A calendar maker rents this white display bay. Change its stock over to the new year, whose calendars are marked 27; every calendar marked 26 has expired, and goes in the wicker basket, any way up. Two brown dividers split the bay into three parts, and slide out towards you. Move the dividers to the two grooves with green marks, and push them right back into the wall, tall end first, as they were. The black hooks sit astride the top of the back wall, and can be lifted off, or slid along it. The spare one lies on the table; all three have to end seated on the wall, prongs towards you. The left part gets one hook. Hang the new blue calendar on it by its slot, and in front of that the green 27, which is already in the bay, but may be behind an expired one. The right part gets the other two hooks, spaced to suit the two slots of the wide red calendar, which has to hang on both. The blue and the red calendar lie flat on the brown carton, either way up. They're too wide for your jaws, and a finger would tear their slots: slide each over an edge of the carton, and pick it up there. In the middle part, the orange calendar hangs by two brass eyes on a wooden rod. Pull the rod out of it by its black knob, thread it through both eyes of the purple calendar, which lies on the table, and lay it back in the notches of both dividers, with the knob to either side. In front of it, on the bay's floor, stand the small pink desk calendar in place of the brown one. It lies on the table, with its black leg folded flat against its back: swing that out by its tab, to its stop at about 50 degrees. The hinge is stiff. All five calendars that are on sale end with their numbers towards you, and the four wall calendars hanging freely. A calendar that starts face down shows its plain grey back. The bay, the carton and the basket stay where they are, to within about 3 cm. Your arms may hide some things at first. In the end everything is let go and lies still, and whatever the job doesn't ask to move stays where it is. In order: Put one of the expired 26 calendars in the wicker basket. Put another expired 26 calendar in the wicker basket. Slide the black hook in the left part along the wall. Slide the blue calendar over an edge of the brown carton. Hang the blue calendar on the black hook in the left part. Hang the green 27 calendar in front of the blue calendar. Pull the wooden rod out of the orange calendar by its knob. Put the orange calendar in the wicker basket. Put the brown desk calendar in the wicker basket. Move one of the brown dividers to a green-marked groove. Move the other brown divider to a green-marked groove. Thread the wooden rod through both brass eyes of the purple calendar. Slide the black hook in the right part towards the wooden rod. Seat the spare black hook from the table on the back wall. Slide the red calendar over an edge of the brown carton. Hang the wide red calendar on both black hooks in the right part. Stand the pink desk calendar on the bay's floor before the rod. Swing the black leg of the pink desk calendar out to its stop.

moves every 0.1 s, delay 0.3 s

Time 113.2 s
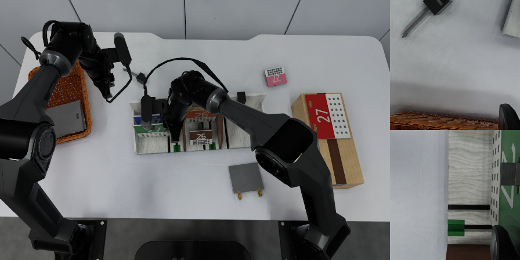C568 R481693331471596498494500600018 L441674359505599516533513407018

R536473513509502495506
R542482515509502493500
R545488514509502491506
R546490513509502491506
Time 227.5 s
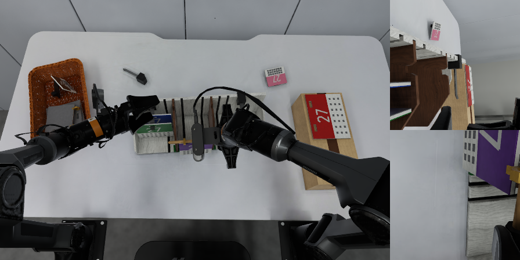C568 R521682317495596526494474596016 L475661331585523548527404498096

R498502530501500500490
R498502530
R498502530
R498502530
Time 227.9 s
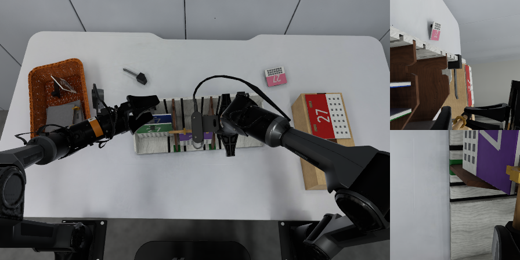C568 R521682327496596526494474596016 L475661331585523548527404498096

R499502530
R499503528
R499503524
R499502518
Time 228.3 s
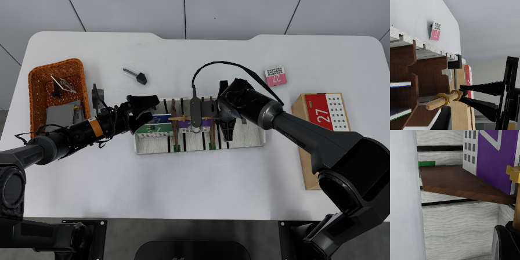C568 R521683337496596527494473596016 L475661331585523548527404498096

R500505511
R500507506
R500507503
R498506503
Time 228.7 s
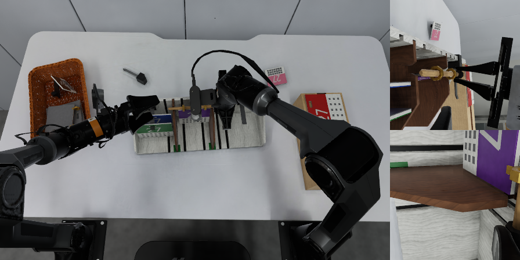C568 R521685344496596527494473596016 L475661331585523548527404498096

R498506503
R498505503
R498506502
R499507501
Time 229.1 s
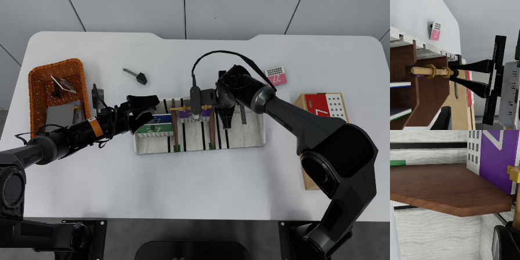C568 R521687345497597525494475597016 L475661331585523548527404498096

R499507500
R499507500
R500505500
R500503500
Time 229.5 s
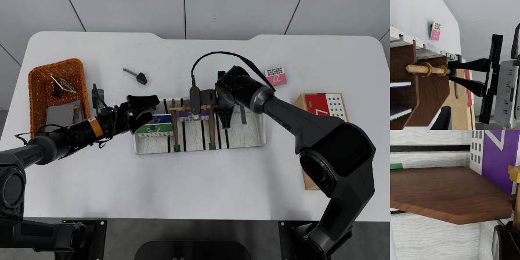C568 R520689345496597526494474596016 L475661331585523548527404498096

R500502500
hold
R500502500501500500514
R500502500501500500513
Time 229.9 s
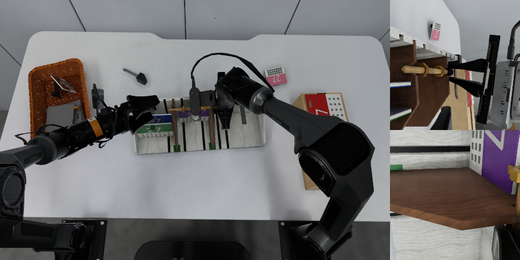C568 R520690345496597526494474596016 L475661331585523548527404498096

R500501499501500500510
hold
hold
R500498501
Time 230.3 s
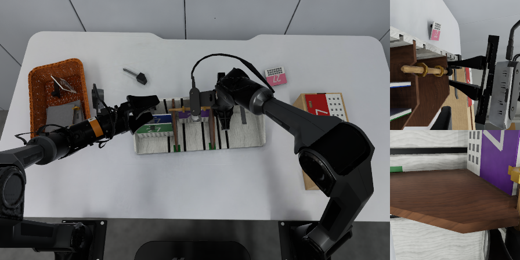C568 R520690345495596526495474596027 L475661331585523548527404498096

hold
hold
hold
hold
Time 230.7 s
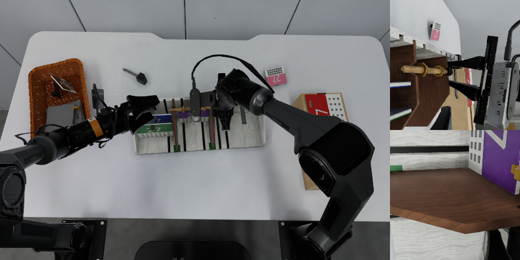C568 R521691345496596526494474596028 L475661331585523548527404498096

R500492498 L499498508500496500500
R501486496 L498497516500492501500
R502475493 L493495529499485501494
R503468489499501500500 L489493539499480501494
R502475490 L491493531500485501500
R502482493499507502500 L487494530498484501500
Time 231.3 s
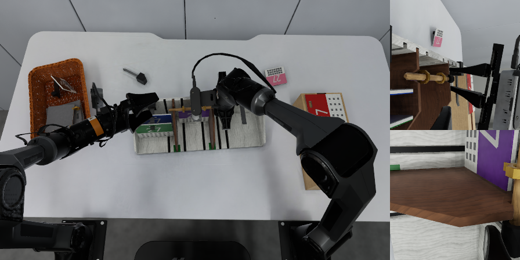C568 R521687345495596528495472596028 L474661335580524555528404501094

R503489496500513504500 L484495532497482501500
R505492497500519507500 L477498535496479501492
R507494498501522508500 L473499535495477500492
R509497499501524508506 L471502531493478500492
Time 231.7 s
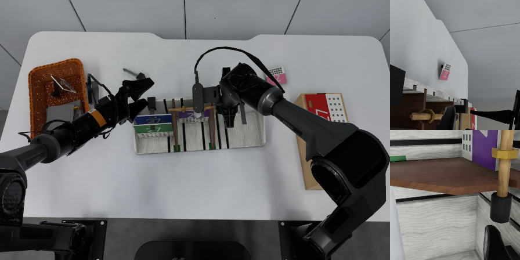C568 R522680343496596529501471596028 L469661345567527569528405511091

R509498501502524508506 L470504529492478499495
R510498502502524508506 L470506525491479499493
R510497503502524509500 L470508523490480498495
R510497503502524509500 L470512520489480497494
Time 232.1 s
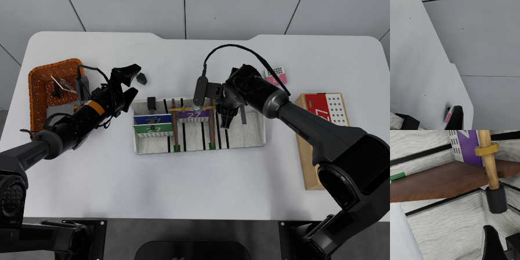C568 R524679342496595531528471592033 L459662355547534582522406526079

R510497503503524509500 L471515519488481496500
R510497503503524509505 L472517517487482495494
R510497503503524510505 L474518515487482494495
R510497504503524510500 L477518513486483493493
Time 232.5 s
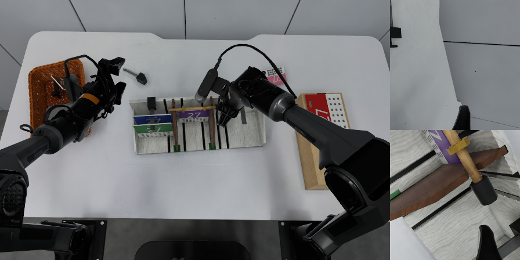C568 R527678343496594534554473580036 L449665362528543586510410542071

R510496504503523510500 L477519513486483492495
R510496503503523511505 L480520512486484490494
R511497503503523511505 L483520512486485489495
R510497503503523511500 L487520512486486488494
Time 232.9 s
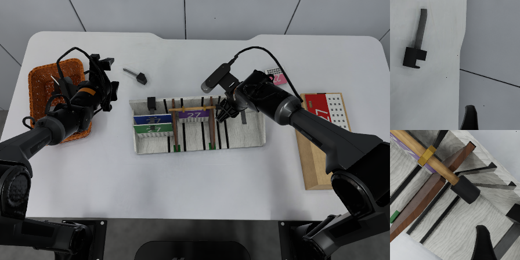C568 R530677344497592539576477561040 L442671365515555582492418556063

R510497503503523511500 L490520512487486487495
R510497503503523511500 L495520513487487485494
R510497503503523512500 L497520514488487484495
R510498504503522511500 L501520515488488483494
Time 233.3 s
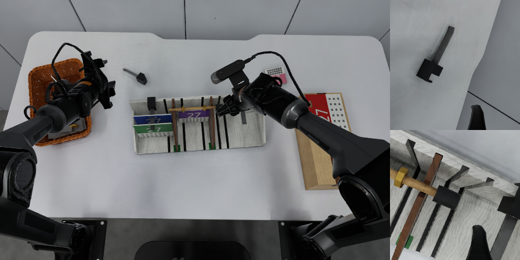C568 R533677344497590543591485538045 L437678368509566575471430565055

R510499505503521511500 L503520515489488481495
R507506508502514508500 L506521515489490481495
R504512510501507505500 L509521516490491481500
R501510508 L512522516490492480500
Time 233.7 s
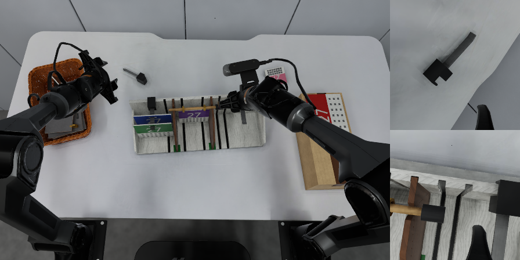C568 R536676345497589546599496513045 L437684372512574567448447567047

R501509504 L514523516491492479500
R501507501 L516525515491493479500
R501506500 L517526514491494480500
R501506500 L512518509494496486500
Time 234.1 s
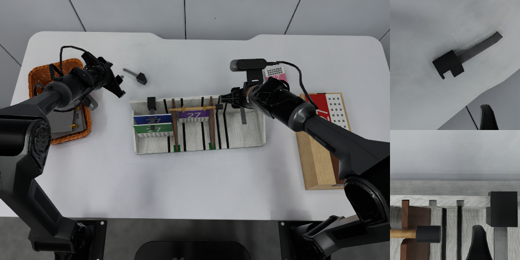C568 R537678347496587548600501506045 L441691377522577560431469565044

R501506500 L511516506494497488500
R501505500 L511516505495498490500
R501502500 L511516504495498490500
L509515503496498491500
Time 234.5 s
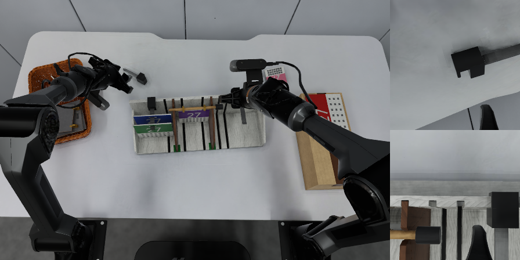C568 R537678347496588548600501506045 L445698380531578555422488561044

L507511503497499493500
L506508503498500495500
L505507503498500496500
L505508502498500496500
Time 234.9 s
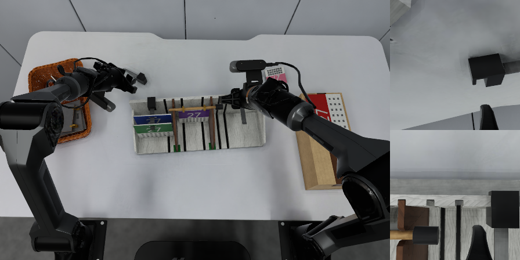C568 R537679347496588548600501506045 L448703380537577552419499559044

L505509501498500496500
L506509501498500495500
L505506501499501497500
L503503502
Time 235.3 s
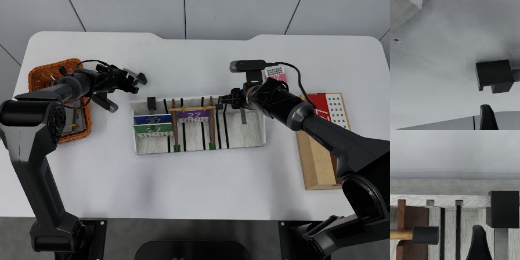C568 R537679347496588548600501506045 L449706380539577550418504557044

L502501502
L502501502
L502501502
L502501502
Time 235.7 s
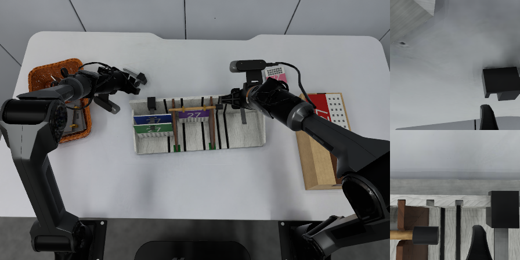C568 R537679347496588548600501506045 L450707380540577550418506557044

L501501502
hold
hold
hold
hold
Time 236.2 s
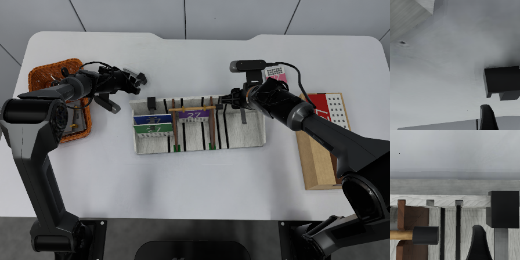C568 R537679347496588548600501506045 L451707380542576549419507558044

R501504502500500499500
R502508505
R502512507
R500512508
R499509507
R499508506
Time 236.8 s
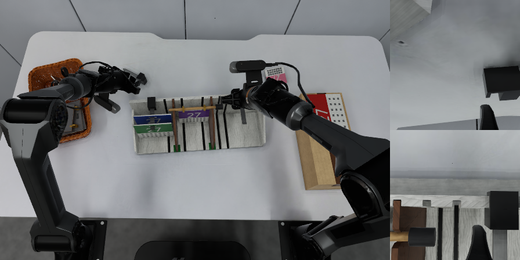C568 R538681348498588547600499506045 L450707381542576549419507558044

R499507505
R498507505
R498506504
R499506504
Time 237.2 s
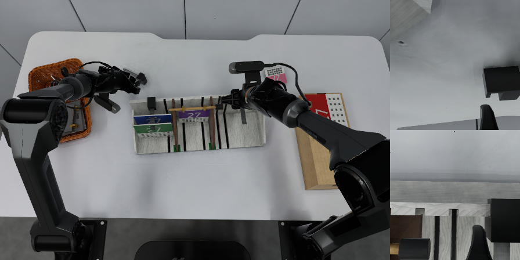C568 R538684350498588547600499507045 L450707381542576549419507558044

R499505504
R499503503
R499501502
R499500502
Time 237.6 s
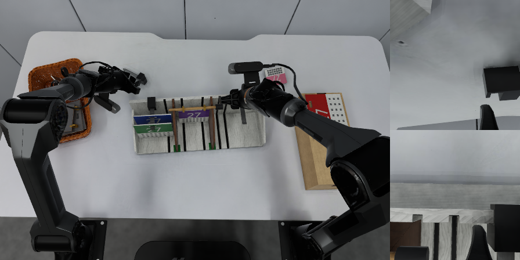C568 R538686351498588547600499507045 L450707381542576549419507558044

R499500502
R499500501500501500460
R499500501500501500460
R499499501500500500470
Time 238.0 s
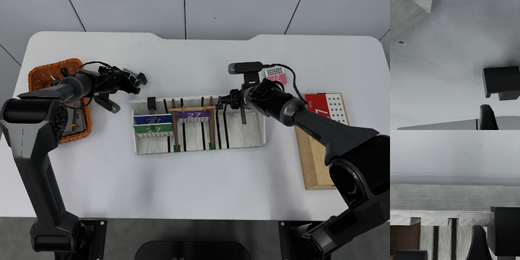C568 R538687351498588547600499507045 L450707381542576549419507558044

R499500500500500499477
R500500500500500499477
R500500500500500499477
hold
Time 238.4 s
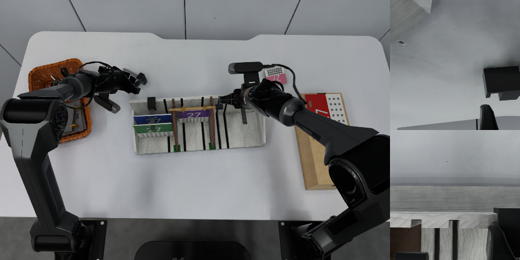C568 R538687351498588547600500506024 L450707381542576549419507558044

hold
hold
hold
hold
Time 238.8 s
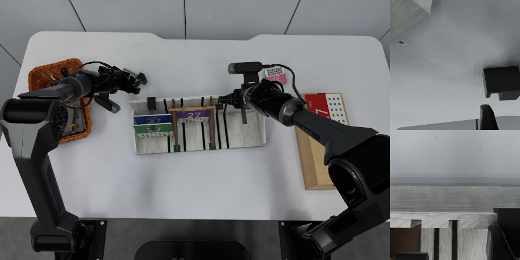C568 R538687351498588547600499506024 L450707381542576549419507558044

R498499500
R495499500
R491499500
R487498500
R483498500501500502490
R479498499501499503490
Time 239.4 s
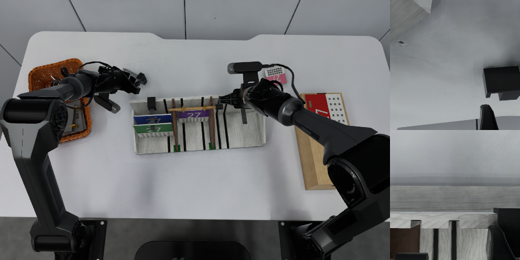C568 R538687351500588547600498505024 L450707381542576549419507558044

R478498499501499503490
R480498499
R484498500
R486499500
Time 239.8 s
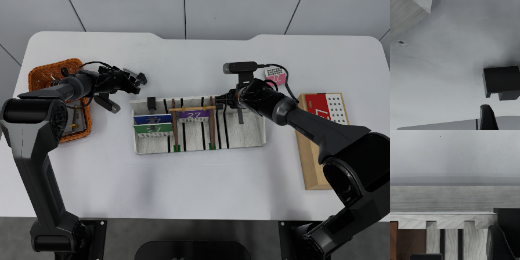C568 R534687351500588547600498505024 L450707381542576549419507558044

R487499500
R485499500
R485499500
R486499500
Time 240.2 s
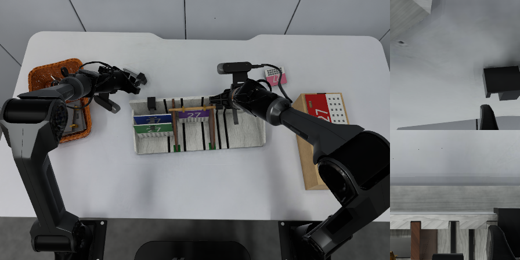C568 R531687351500588547600497505024 L450707381542576549419507558044

R486500500
R488500500
R488500500501498503490
R488500500501498503490
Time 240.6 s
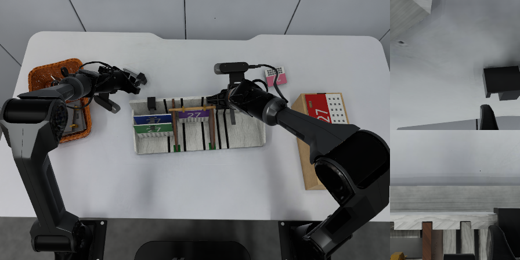C568 R530687351501588547600497504024 L450707381542576549419507558044

R488500500501498503490
R488500500501498503514
R488500500501498503514
R489500500501498503511
R495499500
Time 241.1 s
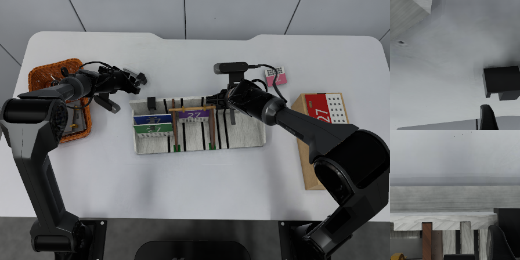C568 R529687351501588547600497504025 L450707381542576549419507558044

hold
R502499499
R502499499
R503499499
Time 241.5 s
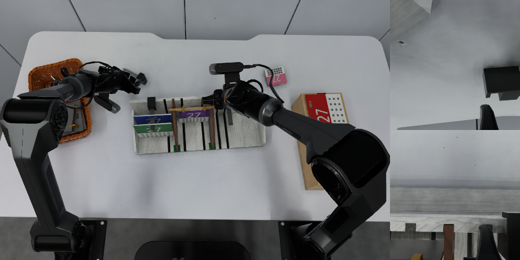C568 R526687352498588548600499507036 L450707381542576549419507558044

R503499499
R502500499
R502499499
R502499499
R502500499
R502500500
R502499500
R502499500
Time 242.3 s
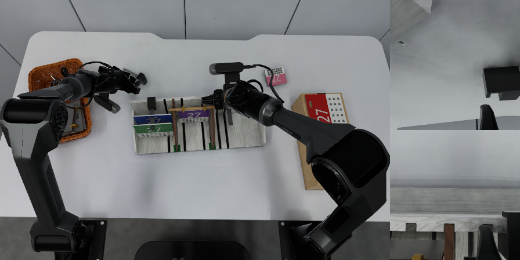C568 R526687351497588548600500506036 L450707381542576549419507558044

hold
hold
hold
hold
R501500500500500500464
